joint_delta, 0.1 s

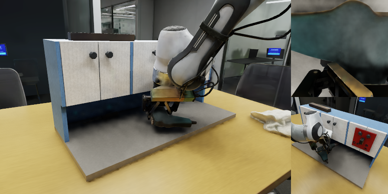R joints 23 28 -7 -120 -18 162 54, 622 170 51, 28 -6 -96, 34 94 4, 68. Camera 43 545 360, 83 -46 -31, -47 -88 3

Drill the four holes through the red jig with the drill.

R476423502416496512444460
